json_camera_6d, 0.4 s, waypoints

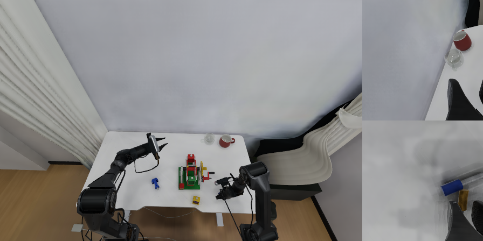R 278 492 1010, -7 53 84, 95 -23 22, 17. L -93 118 851, 77 -25 59, 36 93 -8, 24. Camera 1103, 2 -66 -75
{"right": {"position": [0.278, 0.492, 1.010], "rotation": [-0.312, -0.815, 0.488, 0.947, -0.229, 0.225], "gripper": 0.017}, "left": {"position": [-0.093, 0.118, 0.851], "rotation": [0.530, -0.278, -0.801, 0.364, 0.928, -0.081], "gripper": 0.024}}

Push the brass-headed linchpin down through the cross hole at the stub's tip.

{"right": {"position": [0.280, 0.498, 1.020], "rotation": [-0.283, -0.826, 0.488, 0.957, -0.206, 0.205], "gripper": 0.017}, "left": {"position": [-0.093, 0.118, 0.851], "rotation": [0.529, -0.277, -0.802, 0.364, 0.928, -0.081], "gripper": 0.025}}
